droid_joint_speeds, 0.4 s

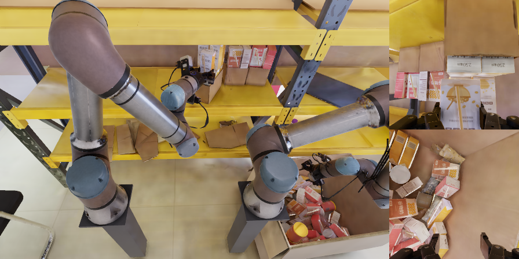R joints 1 -27 99 24 66 -203, 245 -680 -346, 40 8 -91, 84 38 40, 60. L joints 20 -74 133 -226 -48 -8, 472 -98 189, 87 -46 -16, 47 88 1, 51. Camera -334 -3 660, 68 -4 -73, -4 -100 2

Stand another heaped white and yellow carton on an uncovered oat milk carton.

[0.08, 0.66, -0.60, -0.14, -0.13, 0.54, 0.31, 0.02, 0.02, -0.03, 0.01, -0.03, 0.00, 0.66]
